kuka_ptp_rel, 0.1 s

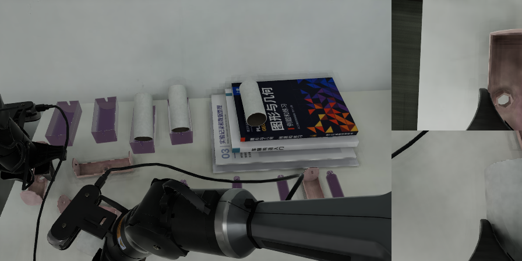R joints 66 121 -86 -1 29 0, 218 175 71, 20 46 -86, 91 -41 0, 39. L joints 7 104 -66 -3 45 3, 371 343 60, 17 1 -99, 11 -99 1, 32. Camera 12 29 565, 67 3 -74, -1 -100 -4

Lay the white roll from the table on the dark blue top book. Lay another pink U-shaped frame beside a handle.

R: PTP_REL {A1 0.10, A2 -0.01, A3 -0.01, A4 -0.11, A5 0.01, A6 0.19}
R: GRIP(32.4)
L: PTP_REL {A1 0.01, A2 0.02, A3 -0.10, A4 0.03, A5 0.14, A6 -0.02}
L: GRIP(24.9)
